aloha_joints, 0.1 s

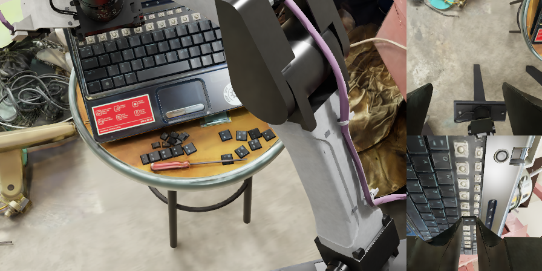R joints 35 123 109 -56 13 -60, 431 -15 123, 40 0 -92, 92 5 39, 16. L joints 12 86 110 -87 5 9, 277 280 317, 47 2 -88, 3 -100 0, 87. Camera -120 4 713, 48 -12 -87, -23 -97 0
[0.208, 1.499, 1.928, -1.513, 0.083, 0.158, 1.00, 0.604, 2.151, 1.901, -0.985, 0.228, -1.051, 0.18]

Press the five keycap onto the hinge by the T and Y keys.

[0.208, 1.499, 1.927, -1.513, 0.083, 0.158, 1.00, 0.601, 2.210, 1.894, -0.981, 0.221, -1.053, 0.10]
